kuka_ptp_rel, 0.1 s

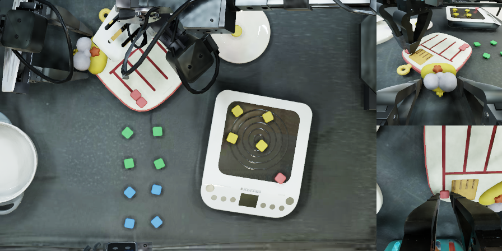R joints -5 24 5 -1 58 -137, 40 -21 35, 2 3 -100, -70 72 1, 12. L joints 5 20 58 15 -50 -6, -10 58 18, -14 -87 -46, -99 14 4, 55. Camera -114 -1 884, 0 -11 -99, 0 -99 11

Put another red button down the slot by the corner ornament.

R: PTP_REL {A1 0.26, A2 -0.23, A3 0.30, A4 -0.02, A5 -0.03, A6 0.18}
R: GRIP(0.0)
L: PTP_REL {A1 0.00, A2 0.00, A3 0.00, A4 0.01, A5 -0.01, A6 -0.08}
L: GRIP(14.3)
